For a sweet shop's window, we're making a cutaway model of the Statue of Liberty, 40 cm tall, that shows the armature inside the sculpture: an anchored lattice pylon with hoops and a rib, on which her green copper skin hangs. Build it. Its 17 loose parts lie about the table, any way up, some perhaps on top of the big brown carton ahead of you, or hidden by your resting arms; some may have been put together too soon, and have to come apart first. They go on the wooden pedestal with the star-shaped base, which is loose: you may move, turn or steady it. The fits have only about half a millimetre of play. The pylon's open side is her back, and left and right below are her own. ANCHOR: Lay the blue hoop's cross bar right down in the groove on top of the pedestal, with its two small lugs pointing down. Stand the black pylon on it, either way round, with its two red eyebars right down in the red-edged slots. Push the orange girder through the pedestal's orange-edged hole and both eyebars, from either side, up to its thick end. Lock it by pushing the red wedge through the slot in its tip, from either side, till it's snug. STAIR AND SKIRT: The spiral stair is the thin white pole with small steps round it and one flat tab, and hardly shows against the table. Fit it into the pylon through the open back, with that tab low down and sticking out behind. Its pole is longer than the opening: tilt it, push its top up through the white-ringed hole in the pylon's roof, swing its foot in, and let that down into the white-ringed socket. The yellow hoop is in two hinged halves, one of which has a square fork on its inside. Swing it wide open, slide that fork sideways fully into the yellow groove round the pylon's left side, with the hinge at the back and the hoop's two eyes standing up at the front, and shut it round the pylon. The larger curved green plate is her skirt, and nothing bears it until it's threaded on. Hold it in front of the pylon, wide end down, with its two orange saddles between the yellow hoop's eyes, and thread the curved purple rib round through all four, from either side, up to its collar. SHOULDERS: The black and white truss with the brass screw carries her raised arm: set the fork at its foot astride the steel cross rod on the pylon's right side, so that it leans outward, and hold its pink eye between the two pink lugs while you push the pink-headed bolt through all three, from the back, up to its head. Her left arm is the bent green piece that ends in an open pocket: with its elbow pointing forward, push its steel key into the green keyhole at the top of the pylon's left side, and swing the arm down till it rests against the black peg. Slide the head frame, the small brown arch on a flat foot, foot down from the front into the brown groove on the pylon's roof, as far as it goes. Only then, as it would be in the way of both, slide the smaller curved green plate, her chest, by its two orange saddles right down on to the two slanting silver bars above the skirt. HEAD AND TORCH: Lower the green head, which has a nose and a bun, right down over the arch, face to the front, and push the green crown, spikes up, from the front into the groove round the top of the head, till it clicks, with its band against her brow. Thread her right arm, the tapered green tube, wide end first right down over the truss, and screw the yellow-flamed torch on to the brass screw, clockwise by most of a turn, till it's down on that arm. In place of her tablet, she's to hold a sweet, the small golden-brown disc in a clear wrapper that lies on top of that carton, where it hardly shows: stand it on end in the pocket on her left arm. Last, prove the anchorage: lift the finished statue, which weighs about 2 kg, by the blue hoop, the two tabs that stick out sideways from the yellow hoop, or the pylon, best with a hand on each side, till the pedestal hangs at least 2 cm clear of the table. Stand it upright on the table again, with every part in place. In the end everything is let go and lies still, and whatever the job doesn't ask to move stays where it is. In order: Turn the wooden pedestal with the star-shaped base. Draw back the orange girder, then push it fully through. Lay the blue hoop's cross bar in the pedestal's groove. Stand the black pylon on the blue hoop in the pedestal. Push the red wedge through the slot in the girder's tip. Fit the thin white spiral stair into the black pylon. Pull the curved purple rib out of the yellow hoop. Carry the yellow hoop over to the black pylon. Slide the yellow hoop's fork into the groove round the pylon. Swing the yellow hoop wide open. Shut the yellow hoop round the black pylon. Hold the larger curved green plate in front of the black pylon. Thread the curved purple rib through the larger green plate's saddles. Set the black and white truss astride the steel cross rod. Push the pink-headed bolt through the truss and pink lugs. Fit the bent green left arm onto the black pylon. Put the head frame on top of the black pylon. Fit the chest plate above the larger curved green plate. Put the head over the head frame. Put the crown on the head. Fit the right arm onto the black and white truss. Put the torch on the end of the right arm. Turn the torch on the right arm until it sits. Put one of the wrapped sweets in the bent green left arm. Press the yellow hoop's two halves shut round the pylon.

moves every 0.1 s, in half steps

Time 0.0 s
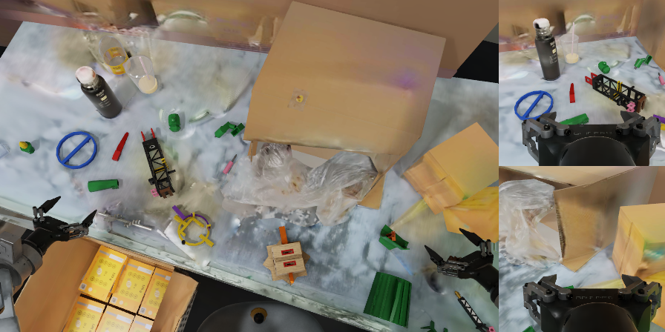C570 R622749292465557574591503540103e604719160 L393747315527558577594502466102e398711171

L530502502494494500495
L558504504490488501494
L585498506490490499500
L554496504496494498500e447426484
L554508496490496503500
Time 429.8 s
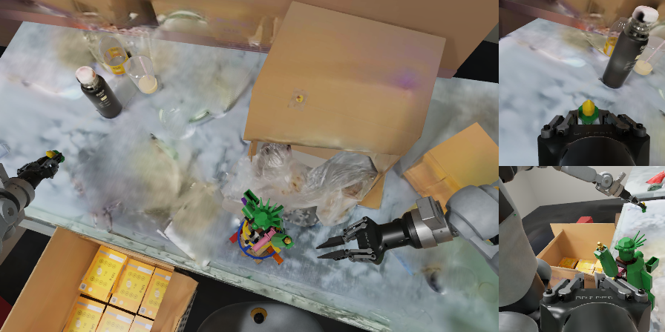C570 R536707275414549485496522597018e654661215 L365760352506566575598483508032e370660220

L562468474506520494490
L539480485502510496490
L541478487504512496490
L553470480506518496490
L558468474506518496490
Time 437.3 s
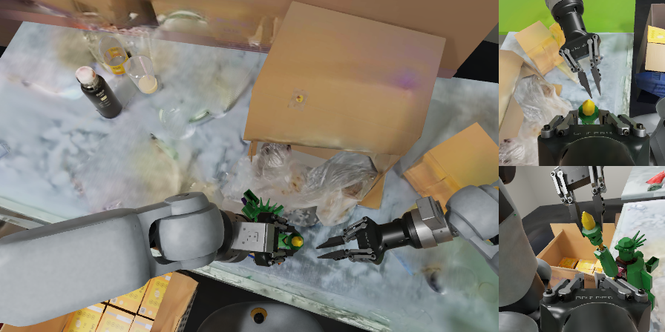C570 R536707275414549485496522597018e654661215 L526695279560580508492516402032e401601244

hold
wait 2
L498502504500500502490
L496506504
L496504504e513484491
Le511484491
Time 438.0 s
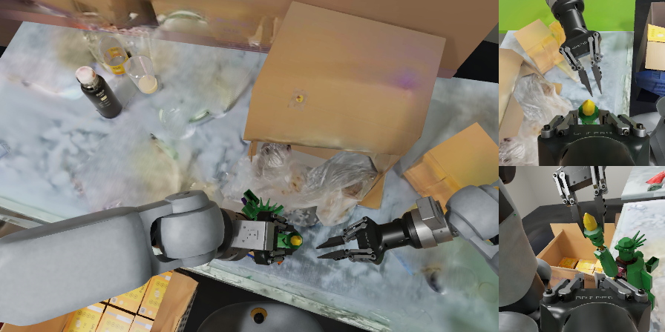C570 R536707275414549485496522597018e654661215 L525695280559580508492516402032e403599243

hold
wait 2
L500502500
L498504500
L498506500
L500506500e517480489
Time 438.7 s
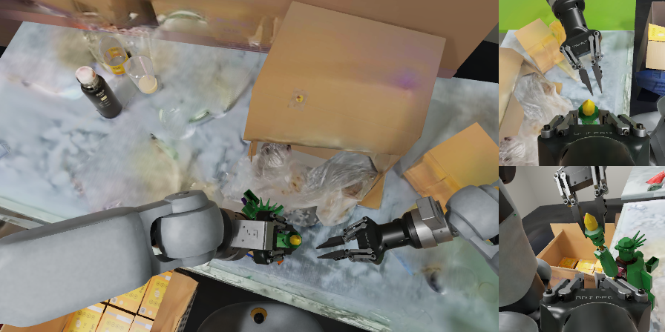C570 R536707275414549485496522597018e654661215 L525696280559580508492516402032e403598243

L500506500e521476486
L496506500
L496508498
L498508498
L500506500
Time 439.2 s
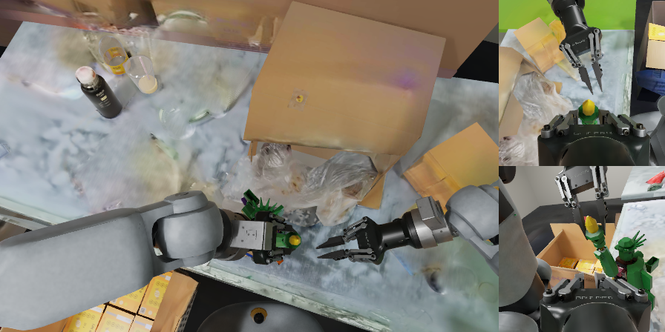C570 R536707275414549485496522597018e654661215 L525697280559580508492516402032e406596241

L500506500e512490497
L498508500e514488495
L496508500
L498506500
L500506500
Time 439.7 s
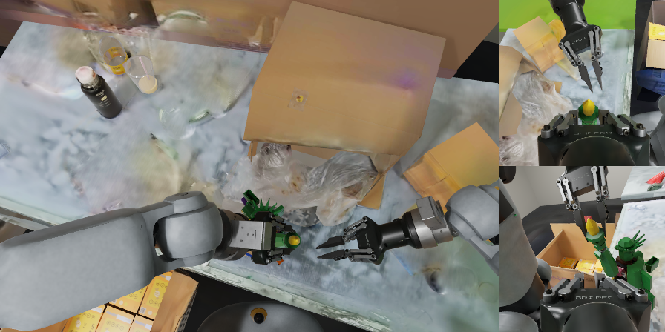C570 R536707275414549485496522597018e654661215 L524698280559580508492516402032e407594241

L500506500
L498508500
L498508500
L500500500
hold
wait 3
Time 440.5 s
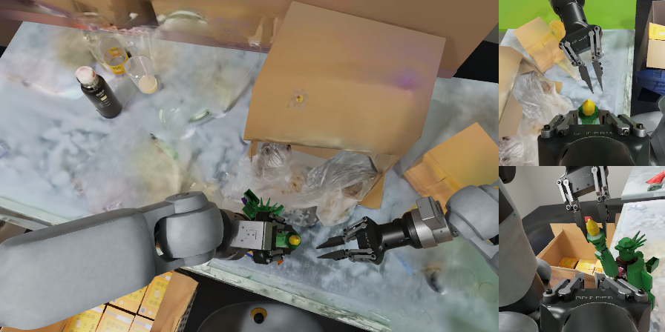C570 R536707275414549485496522597018e654661215 L525698280559580508492516402032e408594242

L498502498498514502490
L498502498494530504490
L500502504492532507490
L500502506494532506490
L498502504496534504490
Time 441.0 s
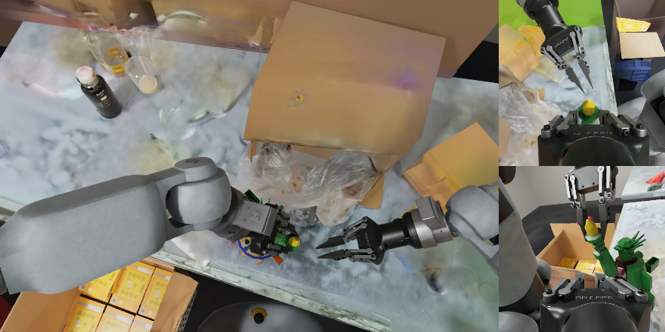C570 R536707275414549485496522597018e654661215 L524699279555583489465511407032e413595248

L498502504494532504490
L498502504494532506490
L500504504494534506490
L500504504494534506490
L498504506494532506490
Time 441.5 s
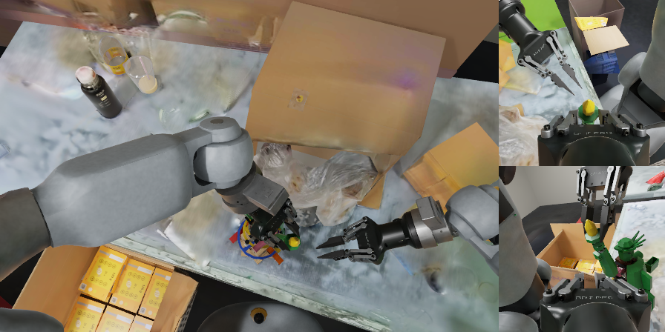C570 R536707275414549485496522597018e654661215 L524699278544584469437503422032e422596259

L498504506496532506490
L498504506496534506490
L498504504496530504490
L498504506496524504490
L498504506498512502490
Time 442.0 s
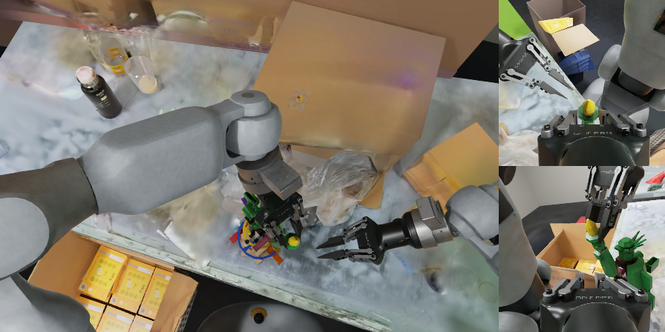C570 R536707275414549485496522597018e654661215 L524699278530584456420498440032e431598267

L500504506
L496504502
L496506502
L496506502
L496506500
L496504502
L496504502
L496506502
L496506502
L496508502
L496508502
L494510502
L500500500
hold
L500500500
hold
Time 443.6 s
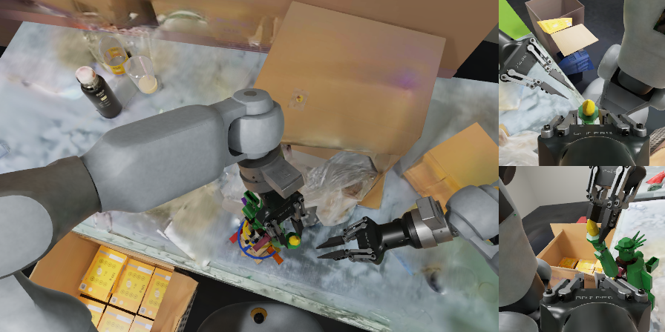C570 R536707275414549485496522597018e654661215 L524699279530584456419498441032e433599268

hold
L496500500498514502490
L494500500496530504490
L500500502494534504490
L502500504494534506490
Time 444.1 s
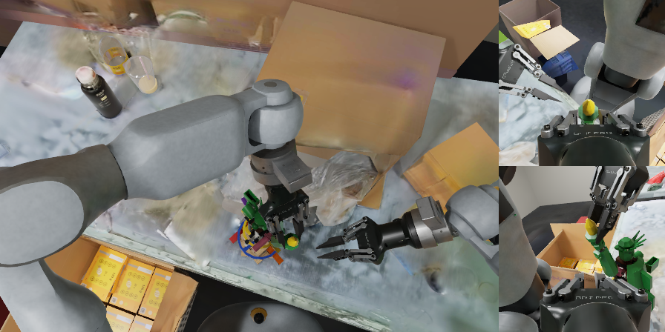C570 R536707275414549485496522597018e654661215 L523698278517584448409493459032e439601272

L502502504496528504490
L502502506496524502490
L500500504498512502490
L502500504
Le494506504
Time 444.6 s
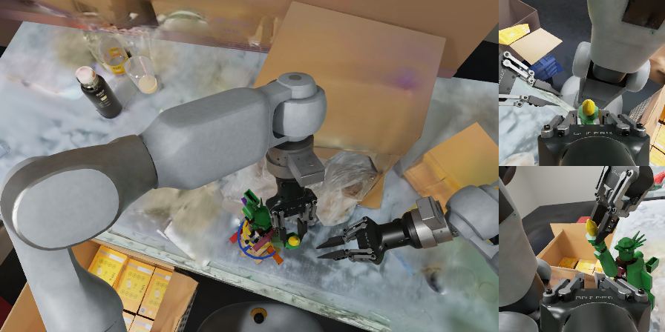C570 R536707275414549485496522597018e654661215 L523699278508583445405490471032e446604276

hold
hold
hold
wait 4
L500502500500500500526
L500502500500500500526
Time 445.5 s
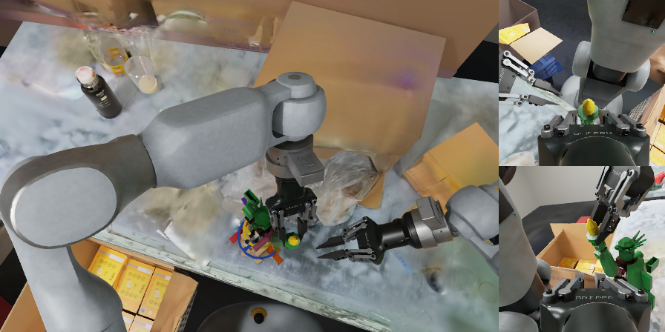C570 R536707275414549485496522597018e654661215 L523699278508583445405490471041e445604277

L500500500500500500522
L500500500500500498507
hold
hold
L502500496
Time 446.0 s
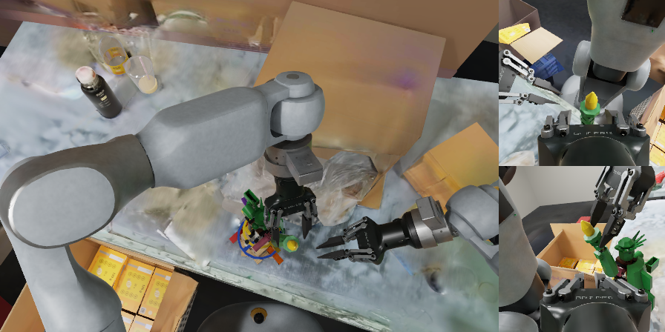C570 R536707275414549485496522597018e654661215 L523699279508583445405490471056e445604276

hold
hold
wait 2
L502500502508488501500
L502500502518476503500
L496500500524474504500
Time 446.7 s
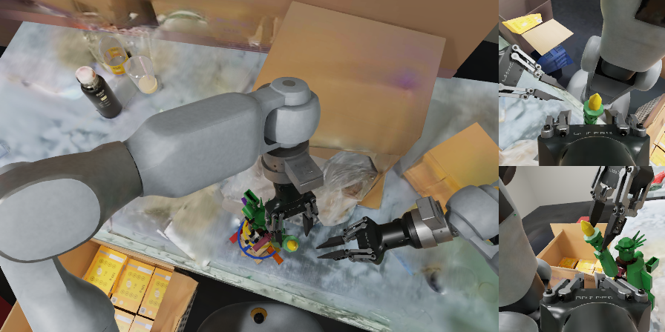C570 R536707275414549485496522597018e654661215 L524699279514588454409493460056e442600272

L494502496522474504500
L494502496521474507500
L492504497521472507500
L494502496521472507500e477476462
L494502496521472509500e482482467
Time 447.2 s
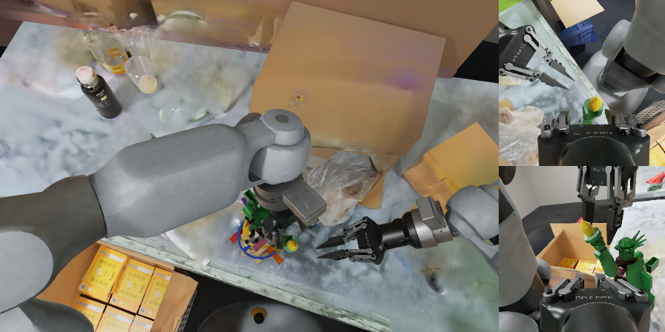C570 R536707275414549485496522597018e654661215 L523699280518595477423499436056e437591260

L498502494519474509500
L498502494519474511500
L496502496519472511500
L498502496517472511500e514478471
L498502498515472513500e524478472
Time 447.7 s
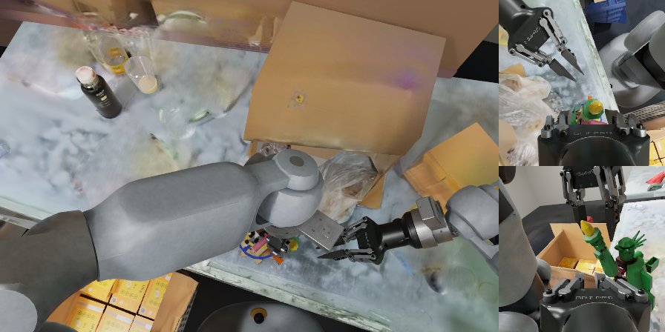C570 R536707275414549485496522597018e654661215 L523699280513599497443505418056e439584251

L500502496515472513500
L498500498511484507500
Le511490485
Le507494491
hold
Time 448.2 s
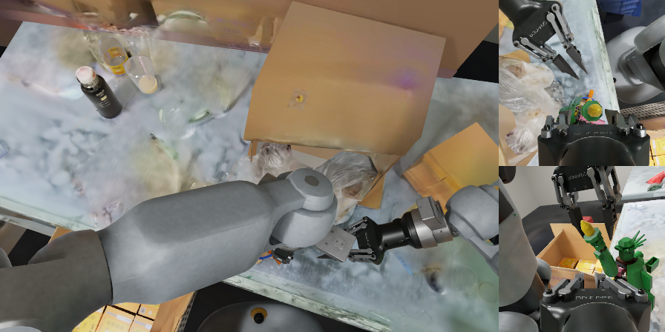C570 R536707275414549485496522597018e654661215 L523699280509600504451508413056e443581246

hold
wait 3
L500502496516506499500
L500502494532514496500
L497502484524514498460
L495506486512508501460e514478449
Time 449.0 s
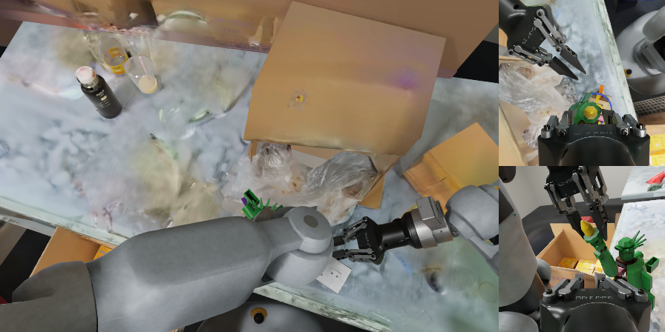C570 R536707275414549485496522597018e654661215 L523700279512598518445522419038e441579241

L500502496506502500460e519482461
L496500500502500500470
L498500500500500500470
L498500500500500500470
hold
hold
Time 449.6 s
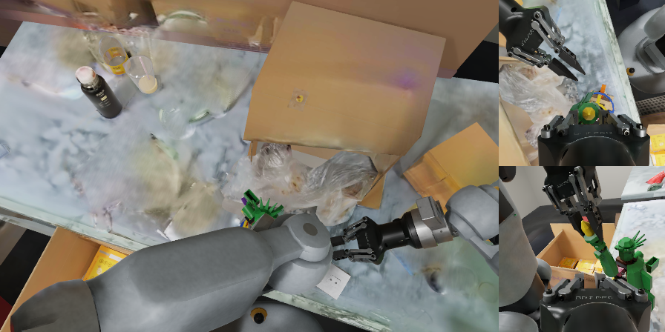C570 R536707275414549485496522597018e654661215 L523700279512597520445524420031e444577238

L498500502484506505490
L498500504471514510490
L503498510473522510490
L503500508479530510490
L502500506487534509490e499532564
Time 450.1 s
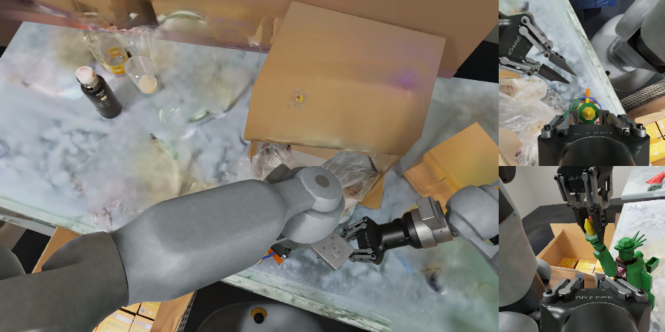C570 R536707275414549485496522597018e654661215 L522700279505600499428503431032e447581247

L502500504490536507490e493534565
L504502498490536507490
L502502500492536507490
L500502500494536506490e503526540
L500500500494534506490e499528540
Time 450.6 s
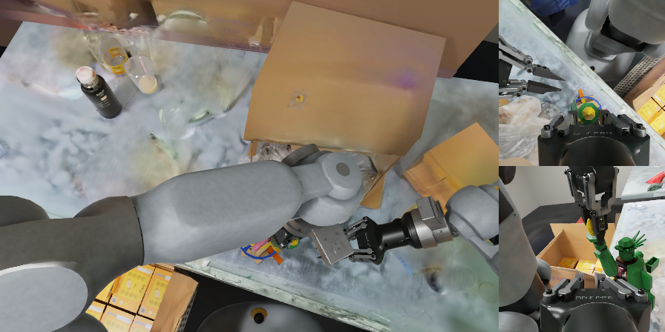C570 R536707275414549485496522597018e654661215 L522700279497600492409494459032e448587258

L502502500494534504490
L500500502494534504490
L500500500494534506490
L500502500494534506490
L502502500494534506490
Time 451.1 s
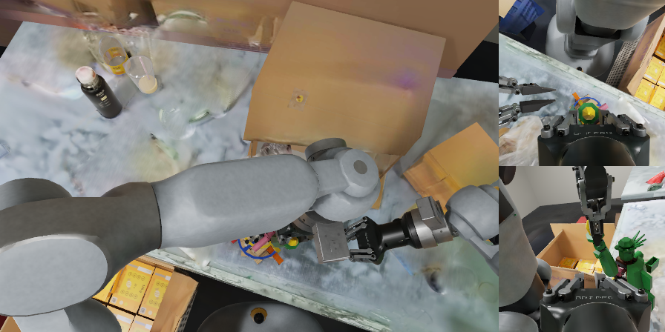C570 R536707275414549485496522597018e654661215 L522700279489599490401488490032e451591263

L500500502494534506490
L500502500496534506490
L500502502496532506490
L500502500496524504490
L500500502496514502490
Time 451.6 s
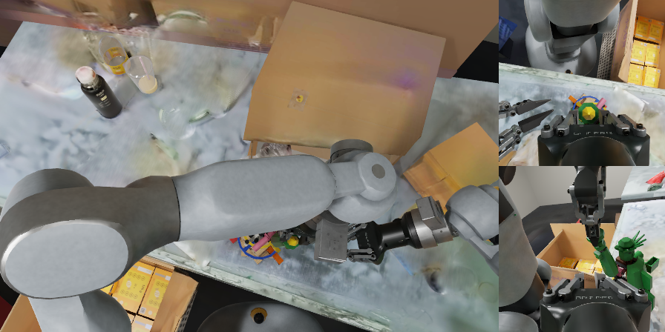C570 R536707275414549485496522597018e654661215 L521700279482598490403483516032e454593266

L500500500498506502490e512494493
Le511492491
hold
hold
hold
L500500502500500500526
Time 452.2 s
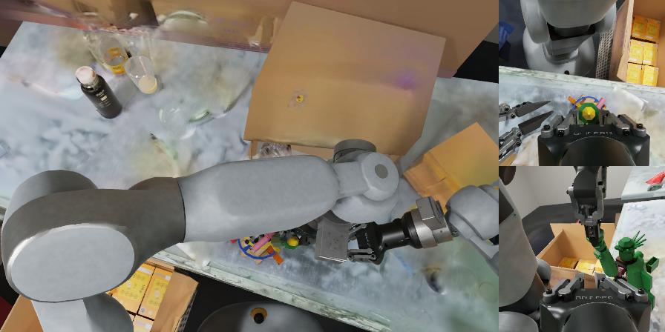C570 R536707275414549485496522597018e654661215 L521700279481598490403483518032e456592266

L500500502500500500526
L500500500500500500522
L500500500500500500507
hold
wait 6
L502500500502484498500
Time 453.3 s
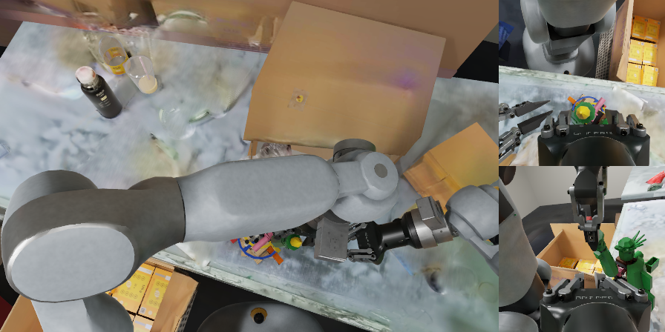C570 R536707275414549485496522597018e654661215 L521700279481598489403483516055e455592265

L502500500506468494500
L500498500506464494500
L498500500506464494500
L498500500506462494500
L496500500506462494500
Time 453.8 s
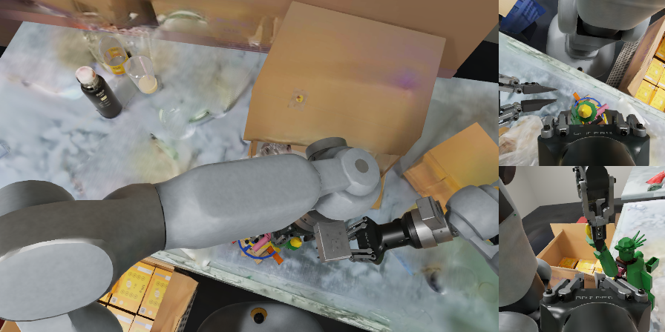C570 R536707275414549485496522597018e654661215 L522700279491599490402489482055e451589262

L498500500506464494500
L498500500506464494500
L498500502508464495500e474500496
L498500500508462495500e470504500
L502500496505464492500
